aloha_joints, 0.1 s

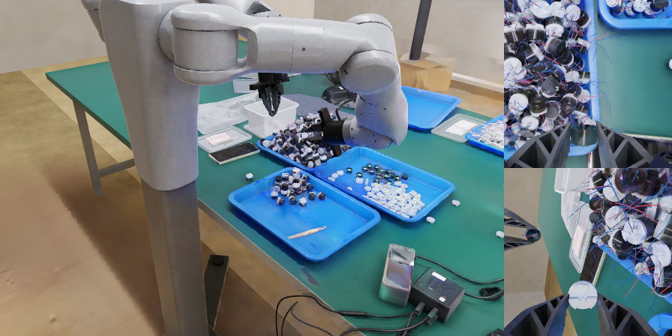R joints -2 -52 -51 -69 125 34 59, 403 -77 131, -12 91 -40, 19 -37 -91, 18. L joints -19 -57 37 -97 -59 38 -40, 401 72 159, -1 -21 -98, -100 0 1, 18. Camera -391 -798 651, 55 66 -51, 77 -63 0
[-0.325, -0.994, 0.652, -1.696, -1.036, 0.660, -0.697, 0.22, -0.037, -0.901, -0.896, -1.202, 2.186, 0.588, 1.031, 0.22]

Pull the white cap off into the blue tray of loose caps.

[-0.335, -0.986, 0.675, -1.679, -1.008, 0.639, -0.721, 0.00, -0.001, -0.921, -0.915, -1.190, 2.141, 0.599, 0.992, 0.00]
